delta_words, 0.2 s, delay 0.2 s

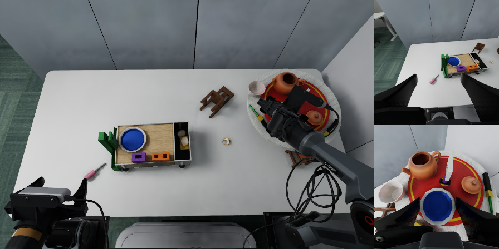R 320 668 351, 39 74 54, 81 0 -59, 79. L -292 571 102, 1 54 84, 100 4 -3, 100. Camera 837, 1 91 41, 100 -1 0

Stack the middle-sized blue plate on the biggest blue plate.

R tipaway 0 close 7 L right 0
